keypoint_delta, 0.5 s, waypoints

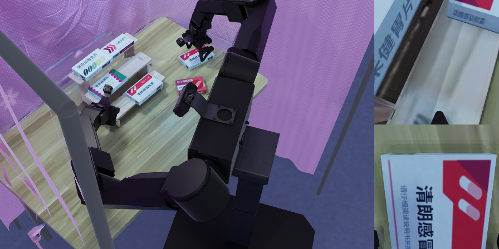R 37 1385 1413, -11 99 -9, -58 0 82, 92. L -279 1368 1081, 22 73 65, 95 0 -31, 0. Base. Camera 1423, 0 80 60, 100 0 0

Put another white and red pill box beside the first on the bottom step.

R500514501504501498499501506 L500506495499502498499502498 B500500500
